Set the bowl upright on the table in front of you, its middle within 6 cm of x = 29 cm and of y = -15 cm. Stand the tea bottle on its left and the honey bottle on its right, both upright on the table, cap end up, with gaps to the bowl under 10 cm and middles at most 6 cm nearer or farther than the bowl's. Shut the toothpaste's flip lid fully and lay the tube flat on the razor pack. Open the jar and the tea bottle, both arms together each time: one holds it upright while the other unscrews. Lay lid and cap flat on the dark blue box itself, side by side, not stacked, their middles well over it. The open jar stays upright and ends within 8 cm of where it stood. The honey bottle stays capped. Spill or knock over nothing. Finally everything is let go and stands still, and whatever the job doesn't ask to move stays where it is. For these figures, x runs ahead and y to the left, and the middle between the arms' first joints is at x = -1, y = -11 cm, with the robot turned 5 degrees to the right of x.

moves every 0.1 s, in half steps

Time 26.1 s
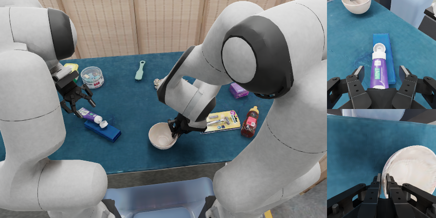C552 R512709375467594491406466490008e548555323 L420699396558571459445497416064e427571348

L513556506501498490500
L513540506503498490500
L513530506505498491500
L513526506505498493500
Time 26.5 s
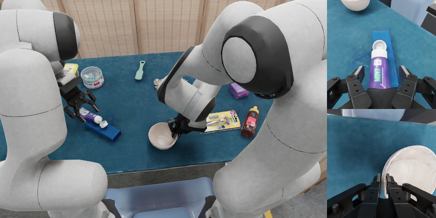C552 R512709375467594491406466490008e548555323 L422705395558570458445496417064e427573351

L509522505505498493500
L507518507505498493500
L503514508505498493495
L503514510505498493495
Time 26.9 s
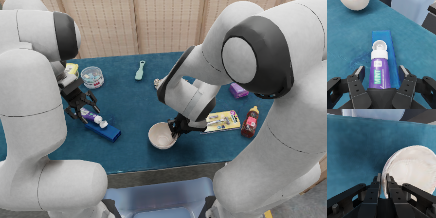C552 R512709375467594491406466490008e548555323 L423706395558570459445497417060e427574351

L503512510505498493489
L503512510505498493492
L501512508503498494460
L499510506500498496460
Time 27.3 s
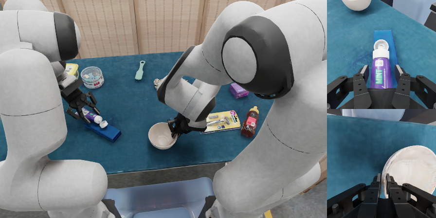C552 R512709375467594490407466490008e548555323 L423707395560569460446499416043e427574352

L499506506500500498460
L499502506500500498462
L499502506500500500464
L500502504500500500464
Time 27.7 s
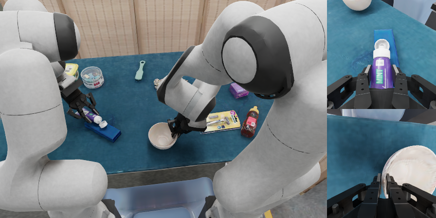C552 R512709375467594490407466490008e548555323 L423707395561569461446500416036e426575352

L500488504500500500464
L501474504
L502474502
L502474498
